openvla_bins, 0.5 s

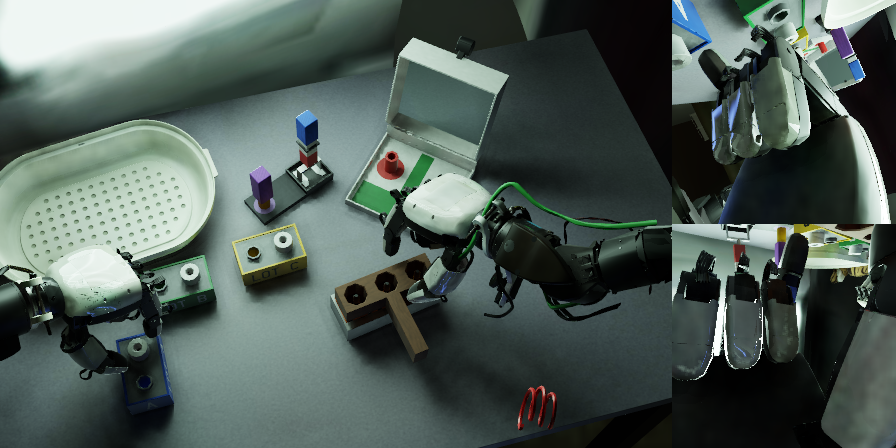R 86 56 1040, -75 56 34, 42 81 -41, 49, tips 41 110 70, 45 36 76, 24 75 5, 38 73 -10, 51 70 -25. L -245 148 1016, 54 74 39, 64 -67 38, 36, tips 34 -99 76, 37 -37 79, 22 -73 12, 37 -72 -1, 51 -71 -14. Camera 1008, 0 -50 -87

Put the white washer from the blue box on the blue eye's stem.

128 128 128 128 128 128 143 128 128 128 128 128 128 128 128 128 128 128 128 128 128 128 127 129 130 128 128 127 88 128 128 128 128 128 128 128 128 128 128 128 128 128 128 128
